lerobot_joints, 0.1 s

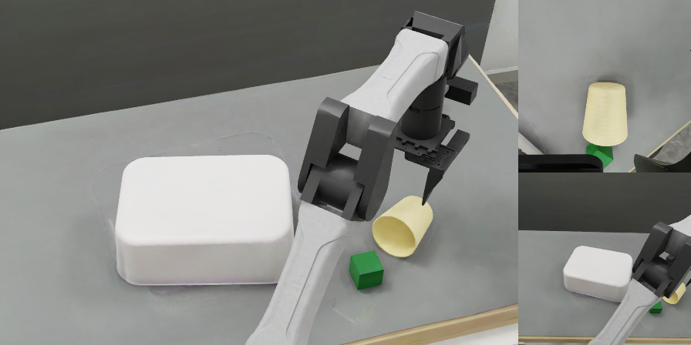R joints -68 134 134 -88 3 2, 147 -384 123, -3 -5 -100, -94 -34 5, 71. Camera -399 288 971, 58 -43 -70, -60 -80 0
{"j1.pos": -68.2, "j2.pos": 133.7, "j3.pos": 133.6, "j4.pos": -88.0, "j5.pos": 2.6, "j6.pos": 1.7, "grip.pos": 96}

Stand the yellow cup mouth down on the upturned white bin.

{"j1.pos": -69.8, "j2.pos": 135.7, "j3.pos": 136.3, "j4.pos": -85.8, "j5.pos": -0.7, "j6.pos": 2.7, "grip.pos": 96}
